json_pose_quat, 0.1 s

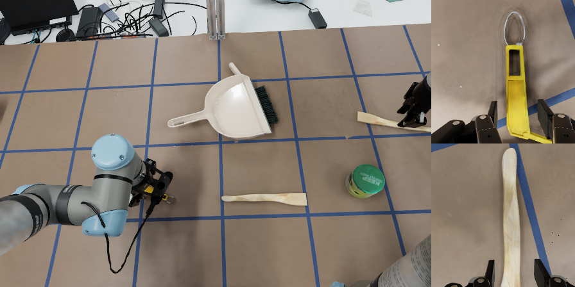R 592 -564 47, 0 0 -100, -96 27 0, 45. L 399 225 18, 3 8 -100, -91 42 1, 46. Camera 178 -17 824, 41 4 -91, -2 -100 -5
{"right": {"position": [0.592, -0.564, 0.047], "rotation": [0.000, -0.605, 0.796, 0.001], "gripper": 0.045}, "left": {"position": [0.399, 0.225, 0.018], "rotation": [0.034, -0.540, 0.841, 0.026], "gripper": 0.046}}

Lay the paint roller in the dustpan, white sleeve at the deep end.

{"left": {"position": [0.400, 0.225, 0.018], "gripper": 0.041}}
